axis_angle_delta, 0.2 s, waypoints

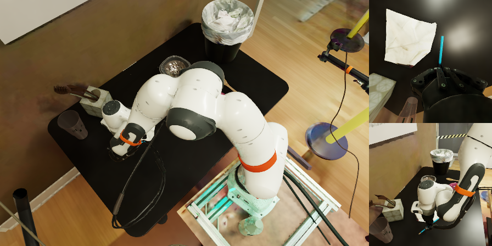R 503 285 56, 0 1 -100, -88 47 0, 6. Camera -17 362 1152, 35 -30 -89, -64 -77 0

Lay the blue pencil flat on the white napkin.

position: 1.4 -2.4 0.6; rotation: 0.00 0.00 -1.00 14.1; gripper: 0.0
